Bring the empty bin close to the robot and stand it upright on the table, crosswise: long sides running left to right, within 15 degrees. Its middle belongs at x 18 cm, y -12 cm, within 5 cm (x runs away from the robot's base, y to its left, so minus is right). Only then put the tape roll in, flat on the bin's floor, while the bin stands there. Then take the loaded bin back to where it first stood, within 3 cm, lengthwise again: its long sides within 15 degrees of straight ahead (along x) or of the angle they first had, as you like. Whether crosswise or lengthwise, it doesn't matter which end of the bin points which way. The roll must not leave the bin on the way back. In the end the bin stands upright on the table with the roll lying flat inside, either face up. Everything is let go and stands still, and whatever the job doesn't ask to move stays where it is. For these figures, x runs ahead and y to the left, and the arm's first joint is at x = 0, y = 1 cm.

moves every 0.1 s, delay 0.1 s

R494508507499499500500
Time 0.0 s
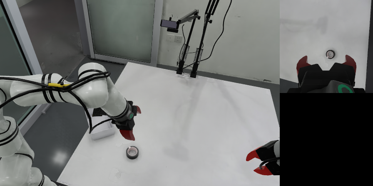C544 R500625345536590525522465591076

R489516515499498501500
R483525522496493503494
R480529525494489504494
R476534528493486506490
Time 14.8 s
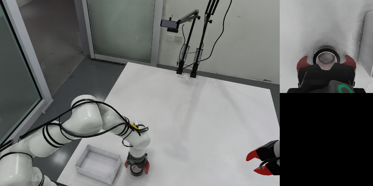C544 R503701350500600500595500468076

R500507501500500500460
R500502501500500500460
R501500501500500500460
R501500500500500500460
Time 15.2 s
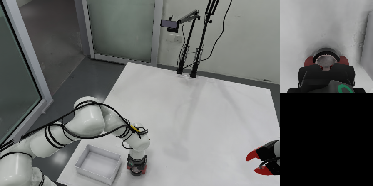C544 R503703350500600500595500468054

R500500500500500500460
R500500500500500500460
R500490500
R500479500
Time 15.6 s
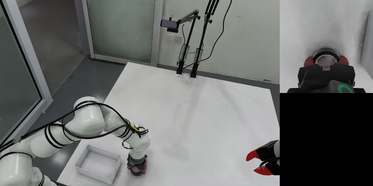C544 R503703350500600500595500468054

R501468501
R500464500
R501466501
R502471501
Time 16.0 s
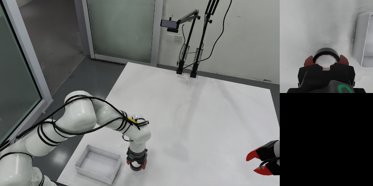C544 R503691350499600500595501468054

R501484501
R501494501
hold
hold
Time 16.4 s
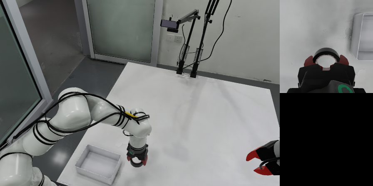C544 R503685350500600500595500468054

R489500501
R478500502
R468499502
R464499503
R456499503
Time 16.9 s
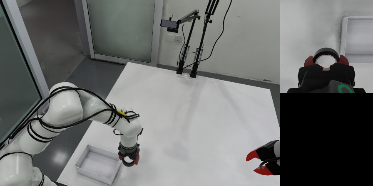C544 R494685351500600500595500468054

R451499503
R449503503
R450507503
R463518502
